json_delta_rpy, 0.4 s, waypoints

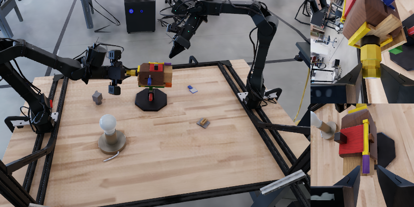R 154 -101 227, -24 60 -77, 91 -15 -40, 22. L 146 95 163, 43 -80 -41, -54 13 -83, 22. Camera -659 95 726, 72 -11 -69, -15 -99 0

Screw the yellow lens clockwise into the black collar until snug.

{"right": {"position": {"x": 0.1, "y": 0.3, "z": -0.2}, "rotation": {"roll": -0.6, "pitch": -0.5, "yaw": 0.3}}, "left": {"position": {"x": 0.7, "y": 0.9, "z": -0.1}, "rotation": {"roll": -3.7, "pitch": -17.5, "yaw": 0.7}, "grip": 0.27}}
